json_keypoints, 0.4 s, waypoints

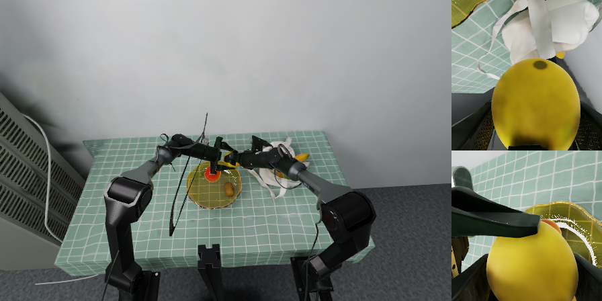R 379 -54 186, 48 60 -64, 13 -77 -62, 60. L 382 -47 189, 5 -86 -50, 86 -22 46, 61. Camera -127 5 889, 62 -3 -78, -6 -100 0
{"right": {"points": [321.5, -125.6, 263.3, 373.9, -22.9, 211.2, 384.3, -84.5, 161.6]}, "left": {"points": [376.1, 56.1, 249.8, 416.7, -56.4, 208.1, 347.4, -38.6, 170.8]}}

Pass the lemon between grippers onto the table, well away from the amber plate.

{"right": {"points": [321.5, -125.5, 263.4, 372.6, -15.5, 217.1, 385.7, -91.9, 155.7]}, "left": {"points": [376.1, 57.1, 249.4, 413.4, -54.3, 205.9, 351.3, -38.6, 172.4]}}
